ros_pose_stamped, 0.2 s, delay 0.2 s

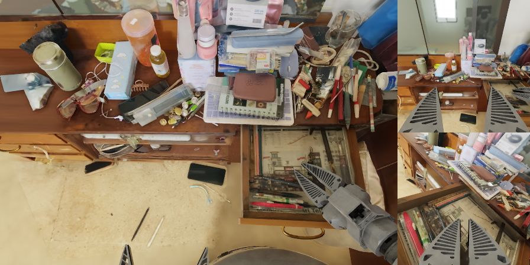R 542 -42 58, 70 40 -59, 67 -66 35, 18. L 338 266 269, 93 2 -37, 2 -100 1, 119. Camera 370 192 717, 38 7 -92, 5 -100 -5
right_pose: {position: {x: 0.5416, y: -0.0421, z: 0.0576}, orientation: {x: -0.791, y: -0.413, z: -0.451, w: 0.016}}
right_gripper: {position: 0.0183}
left_pose: {position: {x: 0.3385, y: 0.2662, z: 0.2691}, orientation: {x: -0.827, y: -0.013, z: -0.562, w: 0.003}}
left_gripper: {position: 0.1193}

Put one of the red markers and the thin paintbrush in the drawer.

right_pose: {position: {x: 0.5700, y: -0.0505, z: 0.0844}, orientation: {x: -0.853, y: -0.226, z: -0.471, w: 0.001}}
right_gripper: {position: 0.0197}
left_gripper: {position: 0.1192}
